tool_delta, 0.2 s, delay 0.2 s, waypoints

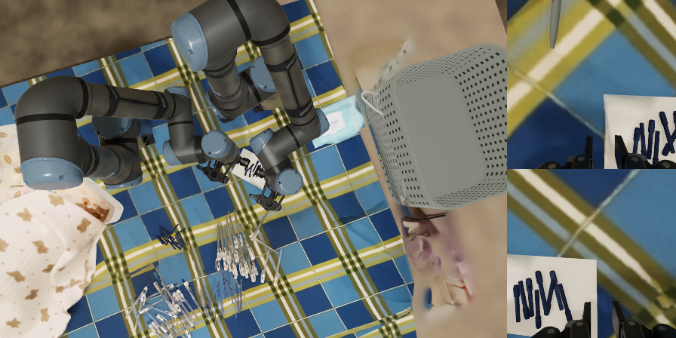R -60 1463 114, 13 99 -6, -89 15 43, 23. L 61 1464 48, -13 99 7, -90 -15 41, 24. Camera 1493, 0 100 5, 100 0 0

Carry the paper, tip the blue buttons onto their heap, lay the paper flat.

R500497504500500500500 L500502504500501499499
